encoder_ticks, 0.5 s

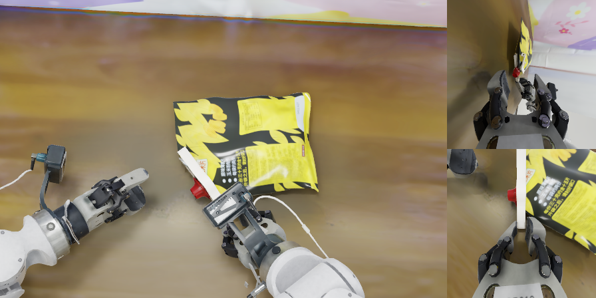R joints -69 -49 39 -127 -53 21 57, 387 -14 24, 58 52 -63, 66 -75 -1, 16. L joints 13 -24 30 -115 -66 -20 6, 422 130 69, 62 -72 -29, 19 -22 96, 52. Camera 178 -16 1055, 30 2 -96, 6 -100 0
1263,1492,2492,604,1449,2287,2696,16,2202,1780,2392,740,1294,1816,2114,52

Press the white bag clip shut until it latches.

1263,1492,2492,604,1449,2287,2696,0,2256,1714,2351,792,1296,1815,2136,52
